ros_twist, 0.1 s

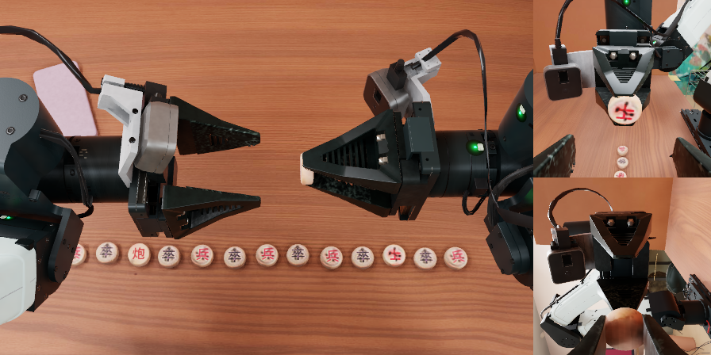R 229 -19 250, -2 100 -1, 0 -1 -100, 23. L 226 43 251, 2 -100 0, -100 -2 -1, 55. Camera -7 20 707, 44 1 -90, 1 -100 0

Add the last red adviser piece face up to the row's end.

right_twist: {linear: {x: 0.000, y: 0.000, z: 0.000}, angular: {x: 0.00, y: 0.00, z: 0.00}}
right_gripper: {position: 0.000}
left_twist: {linear: {x: -0.005, y: -0.104, z: -0.001}, angular: {x: 0.00, y: 0.05, z: -0.03}}
left_gripper: {position: 0.056}
